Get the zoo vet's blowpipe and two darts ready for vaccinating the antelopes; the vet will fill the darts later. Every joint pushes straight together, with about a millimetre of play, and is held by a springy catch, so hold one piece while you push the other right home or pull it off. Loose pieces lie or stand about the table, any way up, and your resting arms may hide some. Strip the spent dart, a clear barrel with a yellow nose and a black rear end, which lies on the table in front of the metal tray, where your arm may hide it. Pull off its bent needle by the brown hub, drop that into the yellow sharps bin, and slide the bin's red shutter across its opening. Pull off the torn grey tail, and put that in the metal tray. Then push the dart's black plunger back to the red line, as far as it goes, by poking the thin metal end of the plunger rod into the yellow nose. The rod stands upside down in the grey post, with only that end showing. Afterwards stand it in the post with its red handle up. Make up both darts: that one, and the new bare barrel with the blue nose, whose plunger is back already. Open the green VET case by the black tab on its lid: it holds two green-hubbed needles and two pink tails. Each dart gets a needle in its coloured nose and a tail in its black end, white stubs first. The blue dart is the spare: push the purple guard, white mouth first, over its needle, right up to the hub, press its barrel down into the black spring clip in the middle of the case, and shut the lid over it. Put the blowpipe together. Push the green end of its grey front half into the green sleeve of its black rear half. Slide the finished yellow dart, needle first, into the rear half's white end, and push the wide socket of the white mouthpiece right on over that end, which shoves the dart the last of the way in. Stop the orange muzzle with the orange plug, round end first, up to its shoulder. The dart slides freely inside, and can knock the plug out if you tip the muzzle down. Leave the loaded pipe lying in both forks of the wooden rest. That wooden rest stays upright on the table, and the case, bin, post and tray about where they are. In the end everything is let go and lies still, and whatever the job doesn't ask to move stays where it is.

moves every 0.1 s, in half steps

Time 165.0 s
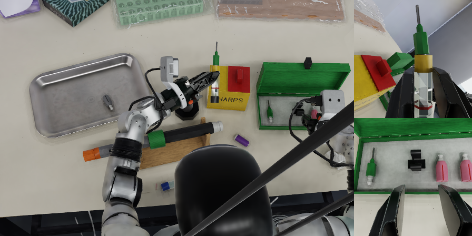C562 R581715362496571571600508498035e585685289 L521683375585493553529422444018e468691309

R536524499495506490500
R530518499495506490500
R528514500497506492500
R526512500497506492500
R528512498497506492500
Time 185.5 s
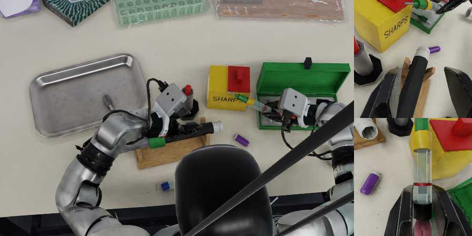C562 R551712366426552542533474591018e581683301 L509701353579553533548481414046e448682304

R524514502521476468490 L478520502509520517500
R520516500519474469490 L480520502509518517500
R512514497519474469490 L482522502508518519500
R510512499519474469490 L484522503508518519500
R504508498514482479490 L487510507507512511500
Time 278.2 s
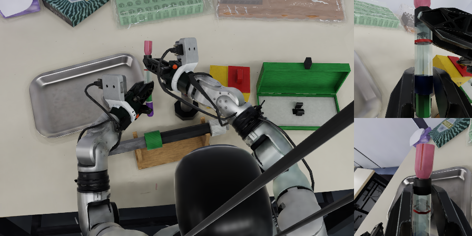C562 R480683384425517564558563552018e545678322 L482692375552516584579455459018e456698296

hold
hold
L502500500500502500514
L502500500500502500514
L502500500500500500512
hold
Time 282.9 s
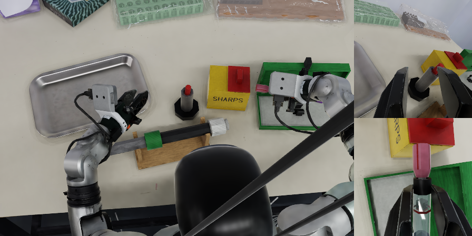C562 R558704374456575549516453587018e583663307 L478691368553516584579454459031e453699290

R556538503512496477490
R550532504510498481490
R548530504510498481490
R538526501507498485490
R534522501507500489490
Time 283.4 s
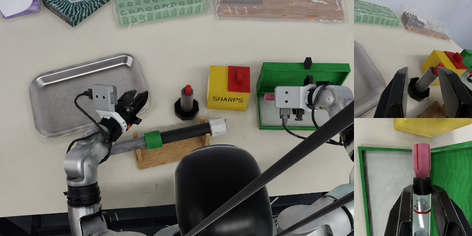C562 R564711374463577552505446584018e583665306 L478691368553516584579454459031e453699290

R530518503505502490490
R528510502505504492490
R524510504502504496490
R520512502
R522516504500506498490
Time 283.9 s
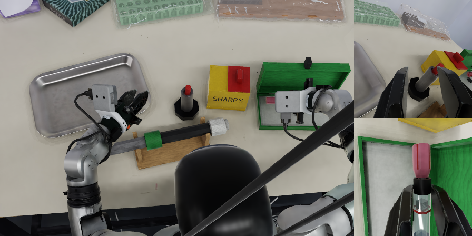C562 R565715374464577552501444583018e583666306 L478691368553516584579454459031e453699290

R520516502502508498490
R518510504502506498490
R520504502502506498490
R520500504500506498490
R518498504500506498490
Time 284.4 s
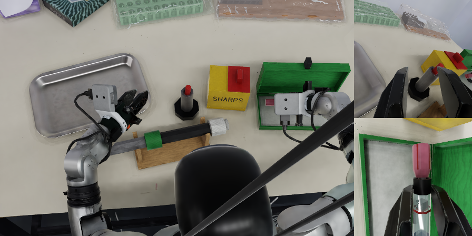C562 R565717374465577552501444583018e583667306 L478691368553516584579454459031e453699290

R520498504500508498490
R518496504502506498490
R516496503
R512498503
R508498501
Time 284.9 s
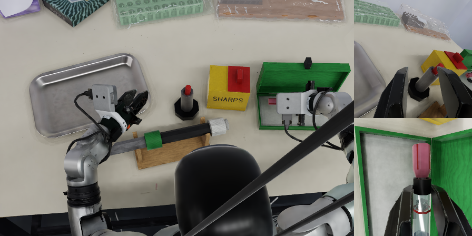C562 R567716375467577554502444583018e583667306 L478691368553516584579454459031e453699290

hold
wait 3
R500508500498500502490
R498516500
R494522501
R492524499496498502490
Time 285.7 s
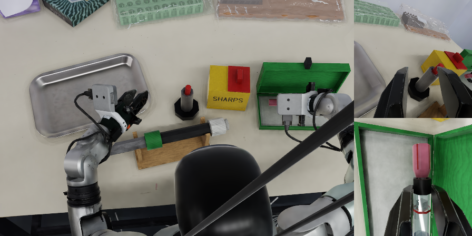C562 R568719375466577554504444583018e582668307 L478691368553516584579454459031e453699290

R492524499
R496522498
R496520498
R496520498
R496520498
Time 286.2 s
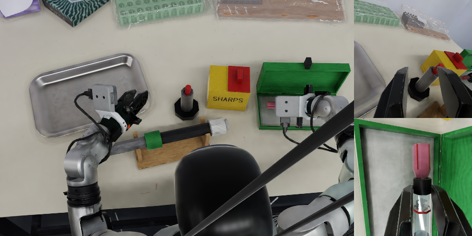C562 R567722375466577553504445583018e581671308 L478691368553516584579455459031e453699290

R496522498
R496526496
R495530494
R494526495
R496520498
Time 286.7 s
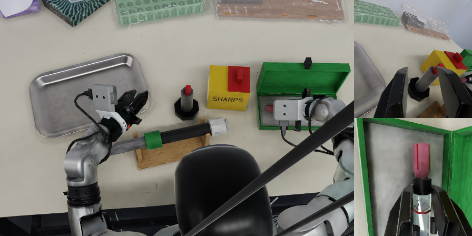C562 R568726375466578552503446584018e579673309 L478691368553516584579455459031e453699290

R496512500
R496508500
R496504498
R494500497
R494500497498500500514
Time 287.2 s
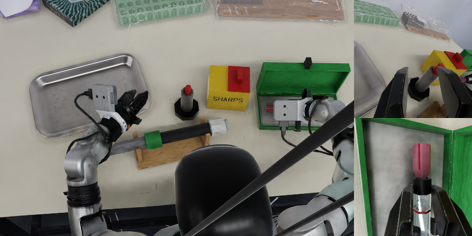C562 R568726375466578553504445584018e579673309 L478691368553516584579455459031e453699290

R500502498498500500508
R500502498500500500506
R498504496
R494504497
R498506498
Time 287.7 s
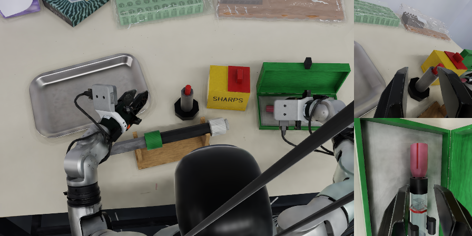C562 R568726375466578553504445583026e580673309 L478691368553516584579455459031e453699290

R501498494
R501492490
R507484485
R509476487
R511468485
